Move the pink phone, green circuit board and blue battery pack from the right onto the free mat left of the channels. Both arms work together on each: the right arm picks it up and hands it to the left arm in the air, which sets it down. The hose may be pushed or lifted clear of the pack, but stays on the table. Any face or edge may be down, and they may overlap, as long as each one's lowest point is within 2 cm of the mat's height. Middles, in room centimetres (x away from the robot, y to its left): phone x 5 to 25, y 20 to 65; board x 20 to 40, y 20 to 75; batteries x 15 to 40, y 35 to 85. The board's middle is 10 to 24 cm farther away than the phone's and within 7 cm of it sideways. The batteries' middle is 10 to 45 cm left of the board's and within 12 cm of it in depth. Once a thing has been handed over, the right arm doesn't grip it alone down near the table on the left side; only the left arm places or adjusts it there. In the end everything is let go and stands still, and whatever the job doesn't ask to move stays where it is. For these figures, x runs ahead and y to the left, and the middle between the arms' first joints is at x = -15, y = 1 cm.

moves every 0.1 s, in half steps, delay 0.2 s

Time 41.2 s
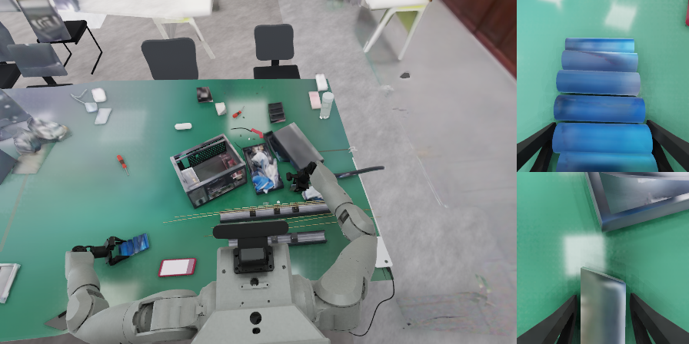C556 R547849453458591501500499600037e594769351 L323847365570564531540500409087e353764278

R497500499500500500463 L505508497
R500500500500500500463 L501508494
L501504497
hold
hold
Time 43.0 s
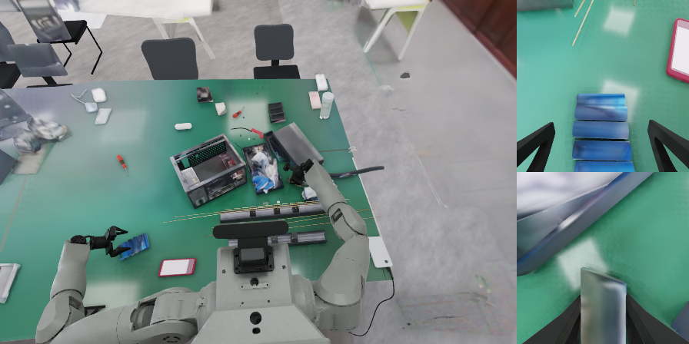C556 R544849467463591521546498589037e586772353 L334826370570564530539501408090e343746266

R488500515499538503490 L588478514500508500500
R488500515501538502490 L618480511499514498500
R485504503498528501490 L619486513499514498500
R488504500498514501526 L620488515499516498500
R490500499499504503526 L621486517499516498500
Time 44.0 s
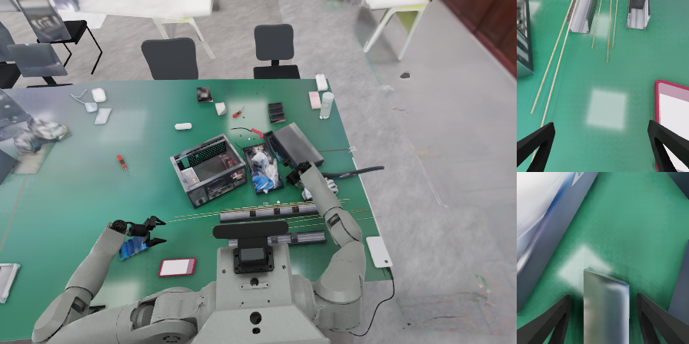C556 R542849470470590531571499571061e583777349 L386818377575564515520499402090e344748267

R538504470 L623478527502514496500
R547506467 L610474526502512496500
R543504467 L599474526502512496500
R532502472 L577482519503510498500
R523500477 L564484518503508498500
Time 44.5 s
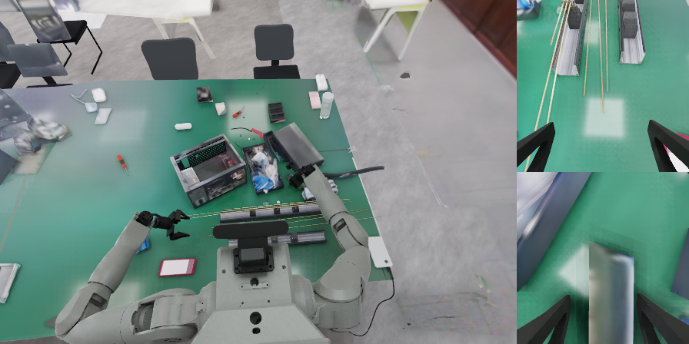C556 R548849464470590531570499571061e589779344 L413816382578562506509499400090e350760273

R514500488 L537490509
R507502496 L512496504
R502498499
hold
hold
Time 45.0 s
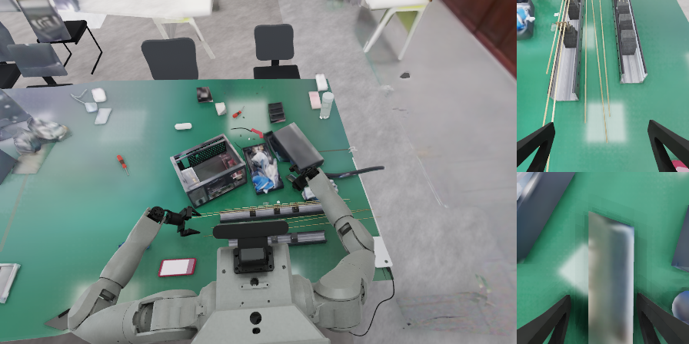C556 R551849461470590531570499571061e593780341 L422814383579561504505500400090e353765277

hold
hold
hold
R503500501500500500460
R502500499500500500460
R500500500500500500460
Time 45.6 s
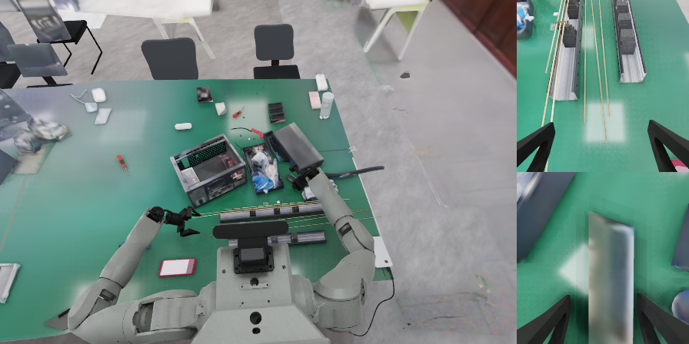C556 R551849461470590531570499571046e593780341 L422814383579561504505500400090e353765277

R500502500500500500464
R500502500500500500464
R497500499500500500464
hold
hold
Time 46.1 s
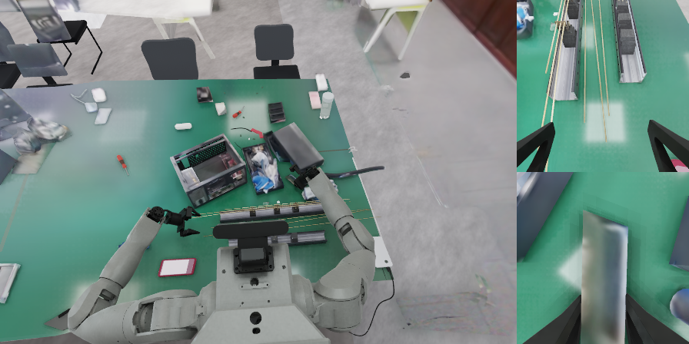C556 R551849461470590531571499571037e594779340 L422814383579561504505500400090e353765277

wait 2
R503492501 L513500501
R505482504 L524500504
R507464507 L533500507
R510452508 L540502507501500497500
R509432506503496501490 L546502508
R505416504504492502490 L550502510502500496500
R491412487505486504490 L558500512
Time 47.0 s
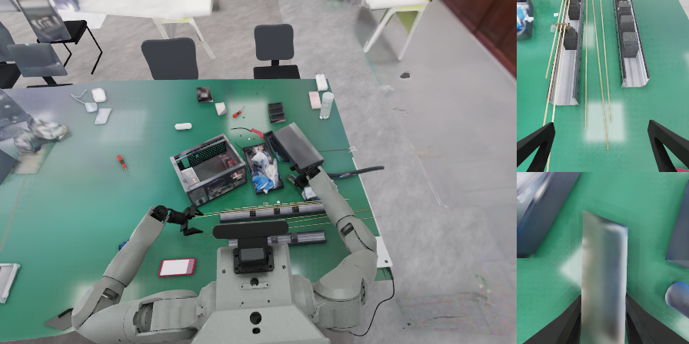C556 R552843460470591530570500572037e597778340 L428815385578562504505499400090e356769279

R479416471507482503490 L564500513501500494500
R455428446505474504490 L568500513
R438440428502468503490 L571500513
R424458409501466502490 L568500513501500494481
R417464406504466502490 L566498514501500494481
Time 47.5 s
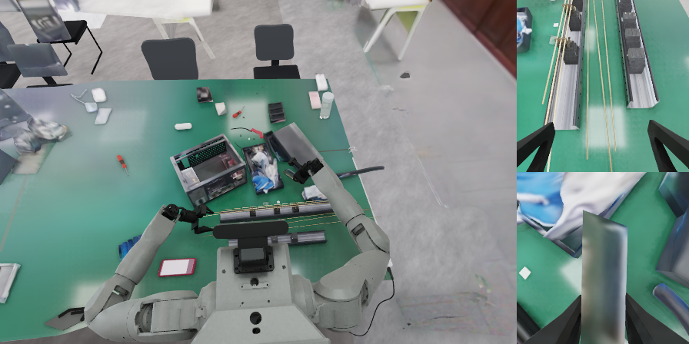C556 R541821449460588526553499585037e607772337 L443816388580560504505499400085e362776284

R412470402503464501490 L563502512502500496488
R414478401502464499490e519488492 L560502511
R414486401501466497490 L556500509
R415492403501468497490 L553500508
R413490407502468496490 L546498508
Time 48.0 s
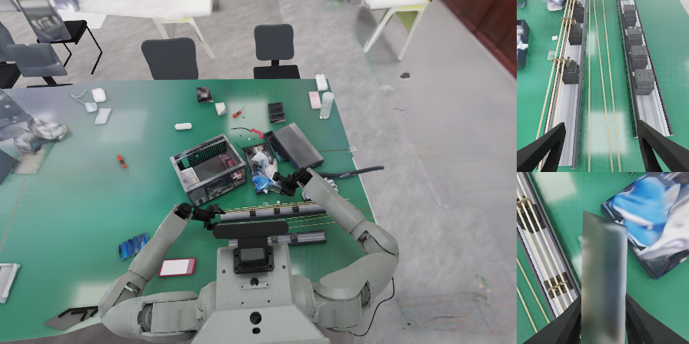C556 R521818424455588513528500596037e612771333 L455817390581559504505500400069e368782288

R409494404502468496490 L540500507501500497500
R412496409501472497490 L531500504
R415494414499474498490 L525502502
R432494432501478497490 L523502502
R445492450502482499490 L523502502
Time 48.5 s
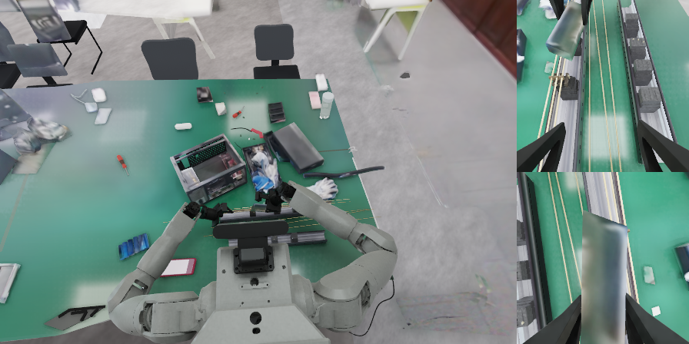C556 R500819400457590501502500600037e610772334 L464817391581558504505500400069e373785291

R471492478502490499490 L516500502
R489492498 L508500502
R499494506 L504500499
R501496504 L504498499
hold
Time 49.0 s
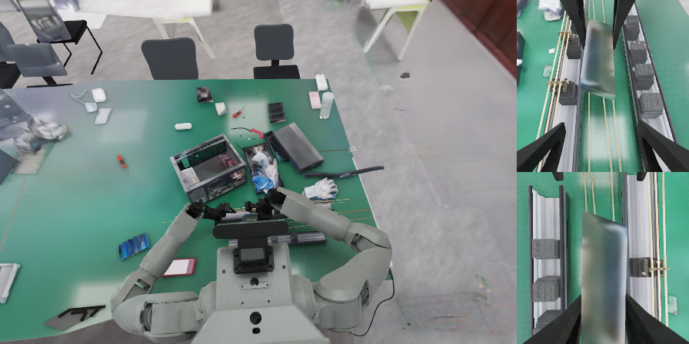C556 R493818393458591498494500600037e607773337 L466818391582558504505500400069e374786291

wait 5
L510500501
L519498504501500497500
L532498505
L539494508501502497500
L538494506
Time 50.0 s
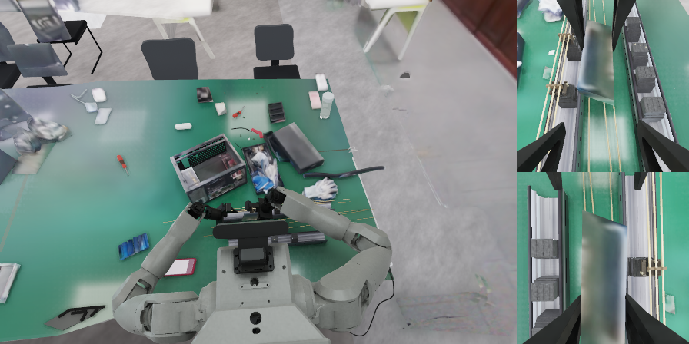C556 R493818394458591498494499600037e607773337 L471818391582557504505500400069e377788293

L533494507
L530496506
L531498504
L527498501
L521496503
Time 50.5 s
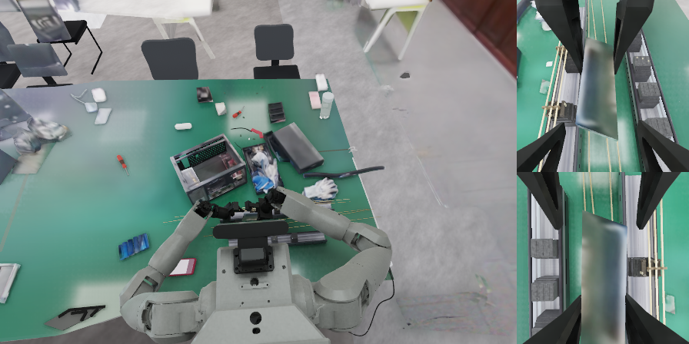C556 R493818394458591498494499600037e607773337 L478817392582556504504500400069e380790295

L509498503500502500460
L502496503500502500460
L499496503502500499460
L497498499500500500463
L499500498500500500463
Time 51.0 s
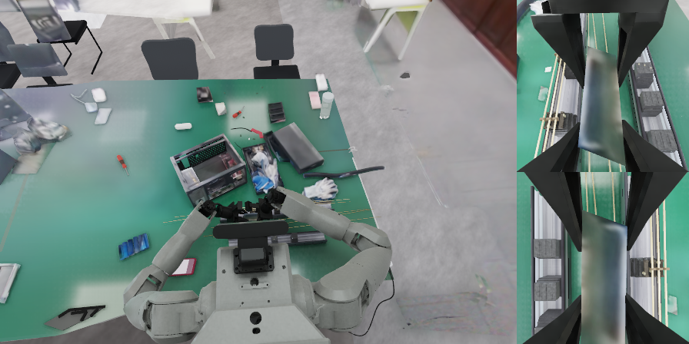C556 R493818393458591497493500600037e607773337 L481817393582556503504500400038e383791297

L498500501500500500463
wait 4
R498500501501500502520
R498500501501500502520
R500500500500502500518
R500502493
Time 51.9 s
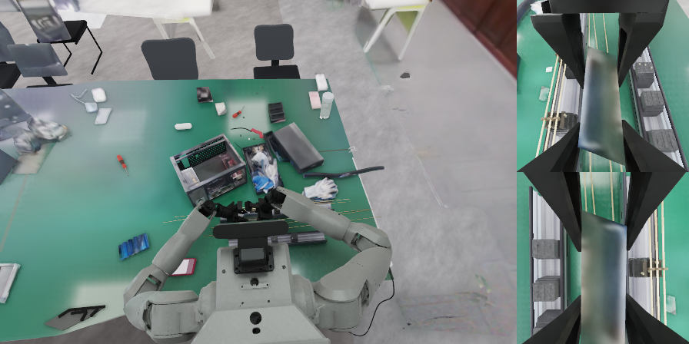C556 R493817395457590500494498600052e607773337 L481817393582557504504500400038e383791297

R500502493
R499500496
hold
R508486497 L494500499
R516474499 L489500498
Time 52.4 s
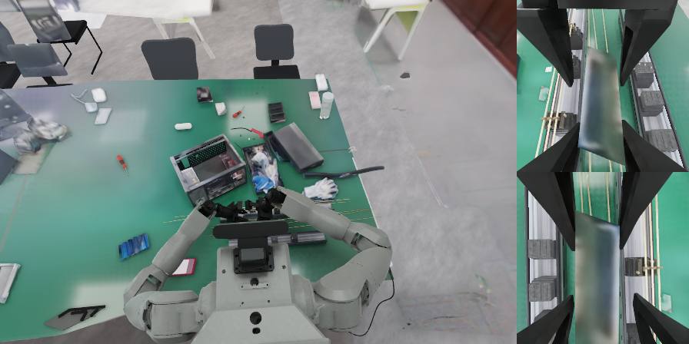C556 R493817394457591499494498600055e608772336 L481817393582557504504500400038e382791296

R535466503501504504504 L466500496
R552464509503508508505 L446500497
R574476507503510512509 L412504493
R584492500500512514507 L391508490
R595506495498514516528 L372514483
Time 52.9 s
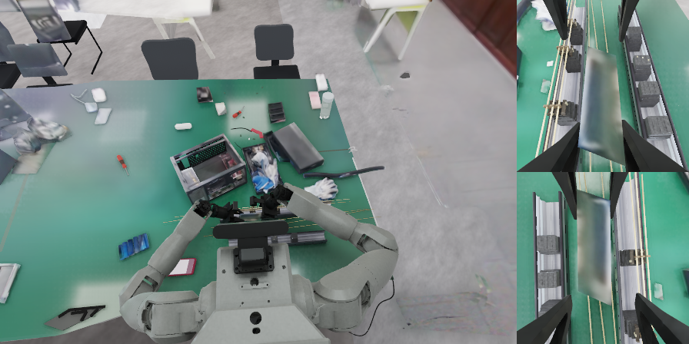C556 R501808396451587503498496600062e615769331 L472816392583556503504501400038e377787293

R599510497499516517525 L361520481
R600510496499516517513 L359520478
R602512495498516518500 L356520477
R592512495499514517500 L358520476
R583512496500514514500 L359520478
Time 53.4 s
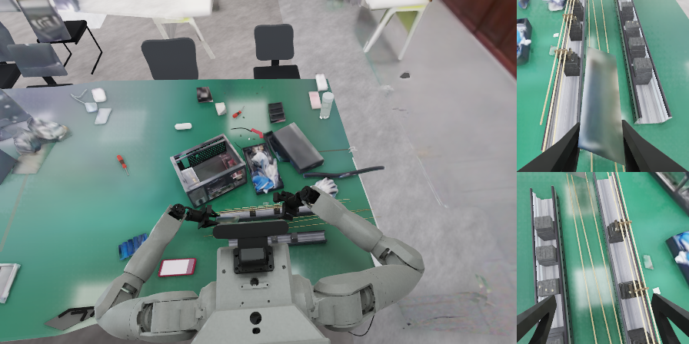C556 R523806397437577509512497599089e630764314 L439819389583556503504501400038e363777284

R569512496498512511500 L359520478499498503490e467462464
R556512494498508508500 L359518478e472466468
R532510498 L373526478
R513504498 L382536477
L399550478
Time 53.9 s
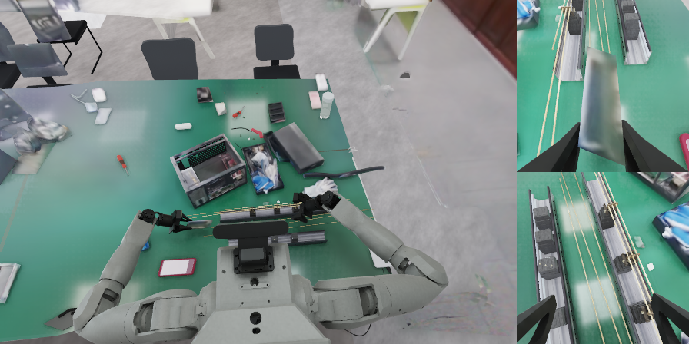C556 R538808397431571515520499598089e639756302 L404823384582557504504501400038e355768277

L415558479498496501490
L436566482
L453572483
L471566488
L480554494
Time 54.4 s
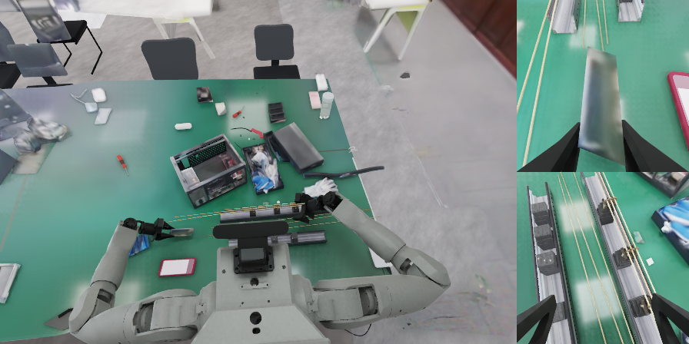C556 R539808397431571515520499598089e640756302 L383837379581558504506500400038e355768276

L488532500
L494520506
L499514506
L502510506e498496511
L502506503502502499519e494492509
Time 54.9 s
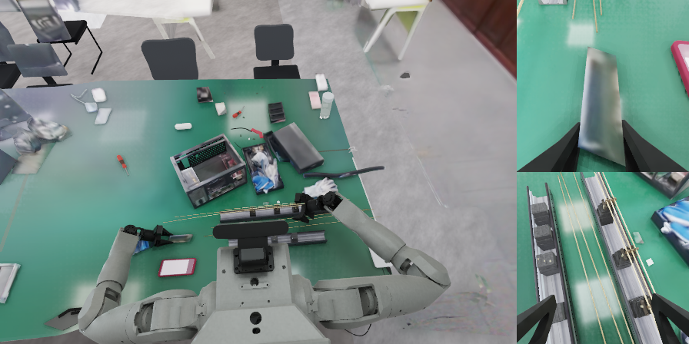C556 R539808397431571515520499598089e640756302 L381847377582558504506499400038e358772278

L498498504502500499519
L496496505501500502518
L497500502
L497498502
hold
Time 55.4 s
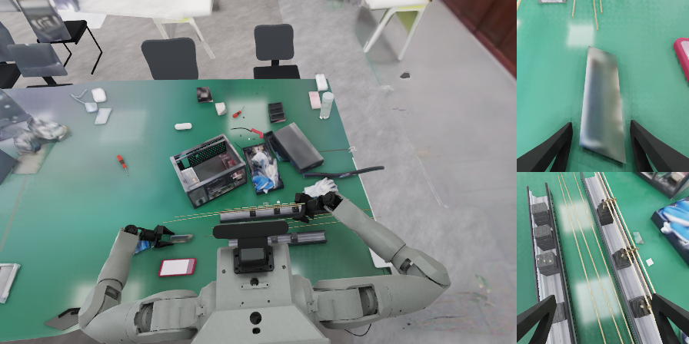C556 R539808397431571515520499598089e640756302 L381848377582557503505499400056e358771279

hold
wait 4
L496484501
L493468500
L484440494500500500511
L475416490500500500511
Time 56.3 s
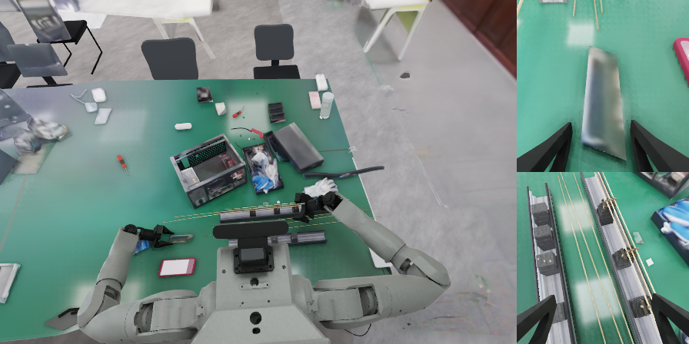C556 R539808397431571515520499598089e640756302 L381845378581558504504500400056e355768278

L458402480499498503530
L447394470497498507525
L428400456496496512514
L433428456494494513500e441362469
L444446458494494513500e451368480
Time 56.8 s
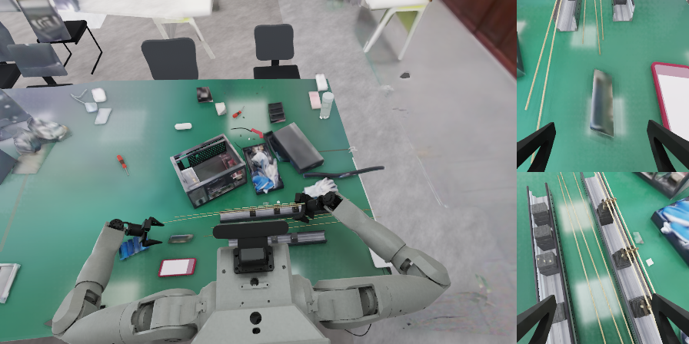C556 R539808397431571515520499598089e640756302 L371822375580560507507501400090e346751272

L461462466495498510500e465396490
L468474469495498508500e469396501
L469482470497498507500
L470484476495498508500
L476488478494500506500e484392534
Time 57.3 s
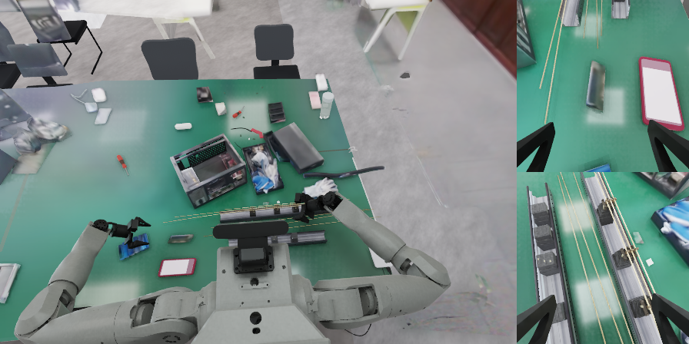C556 R539808397431571515520499598089e640756302 L361813370576565509512501401090e337727270

L482488483494500506500e489402538
L480486484497500507500e494400542
L453464476497496514500
L423436469499490520500
L394416459498486525500e524320532
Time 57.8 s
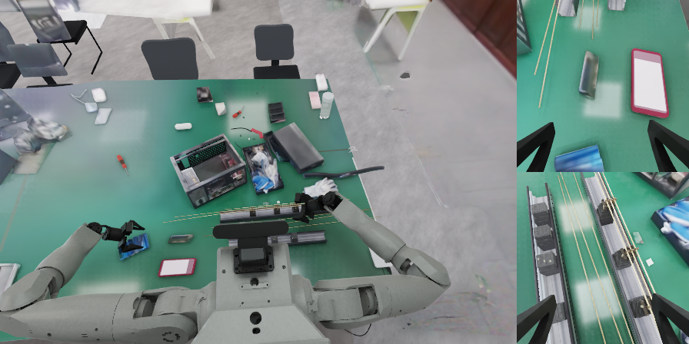C556 R539808397431571515520499598089e640756302 L356812364573568509514498401090e335704277

L389410458499486527500e527336516
L388410461500486526500e527356501
L419428474500490519500e522400497
L456452495502496511500e514444496
L493478512
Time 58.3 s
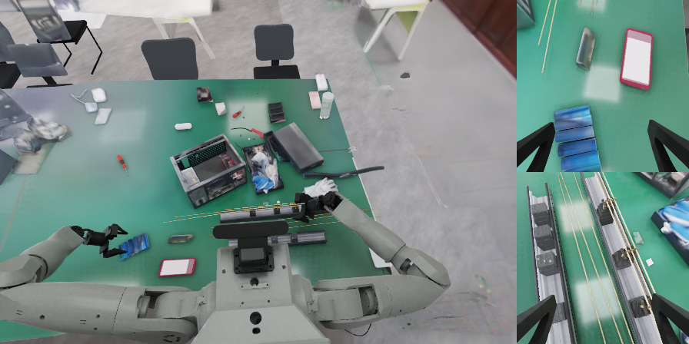C556 R539808397431571515520499598089e640756302 L338800355561579511522497403090e337682281

L508496509
L506506494
L504504495
L504502499
hold
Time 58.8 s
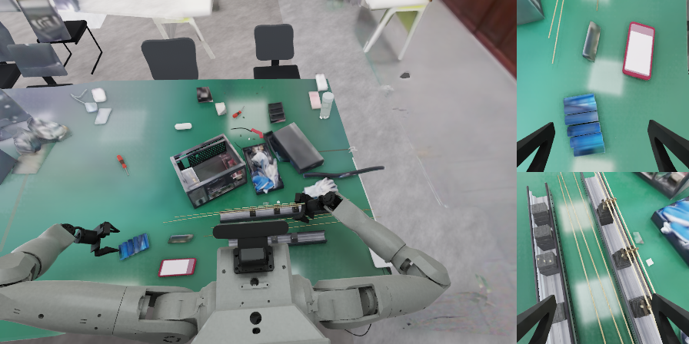C556 R539808397431571515520499598089e640756302 L337796357560579513522500402090e339676281

hold
hold
hold
hold
hold
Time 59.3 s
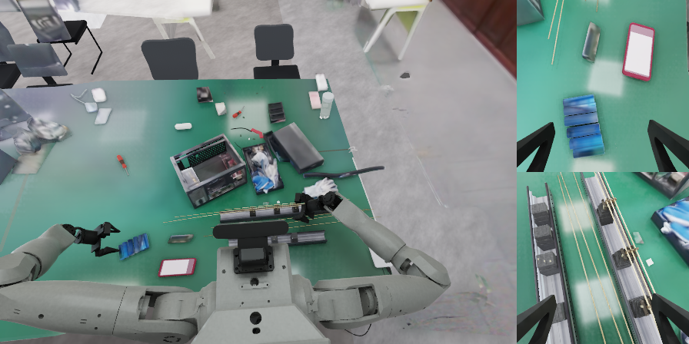C556 R539808397431571515520499598089e640756302 L338797357560579513522500402090e339676281

hold
hold
hold
hold
hold
